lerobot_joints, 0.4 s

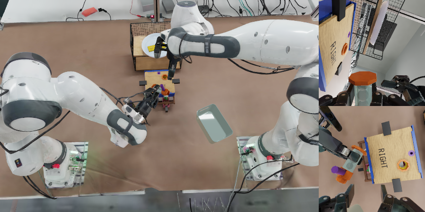R joints 87 11 -41 -112 23 116 -44, 343 -54 249, -17 12 -98, 97 -16 -18, 49. L joints -64 20 -11 -147 140 97 82, 299 11 182, 82 -57 0, 19 28 94, 27. Camera -185 17 1055, 40 -1 -91, -4 -100 -1
{"right_j1.pos": 87.2, "right_j2.pos": 11.2, "right_j3.pos": -40.8, "right_j4.pos": -111.7, "right_j5.pos": 22.8, "right_j6.pos": 116.4, "right_j7.pos": -43.5, "right_grip.pos": 59, "left_j1.pos": -64.2, "left_j2.pos": 20.2, "left_j3.pos": -11.2, "left_j4.pos": -146.8, "left_j5.pos": 139.6, "left_j6.pos": 97.4, "left_j7.pos": 81.7, "left_grip.pos": 33}

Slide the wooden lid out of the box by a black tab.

{"right_j1.pos": 86.7, "right_j2.pos": 14.9, "right_j3.pos": -41.3, "right_j4.pos": -116.9, "right_j5.pos": 15.2, "right_j6.pos": 126.6, "right_j7.pos": -52.5, "right_grip.pos": 58, "left_j1.pos": -64.2, "left_j2.pos": 20.2, "left_j3.pos": -11.2, "left_j4.pos": -146.8, "left_j5.pos": 139.6, "left_j6.pos": 97.4, "left_j7.pos": 81.7, "left_grip.pos": 0}
